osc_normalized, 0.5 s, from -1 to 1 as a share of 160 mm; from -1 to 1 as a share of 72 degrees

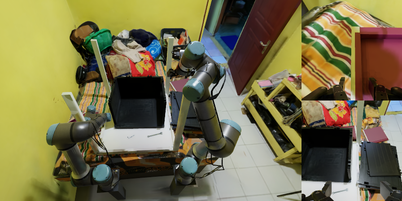R 369 -227 736, 47 1 -88, -1 -100 -2, 88. L 409 537 41, -31 30 -90, 77 63 -5, 48. Camera -314 -10 1328, 65 -5 -76, -7 -100 0

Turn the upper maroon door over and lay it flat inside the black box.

[0.000, 0.000, 0.000, 0.000, 0.000, 0.000, -1.00, 0.002, 0.000, -0.003, 0.000, 0.000, 0.000, -0.09]
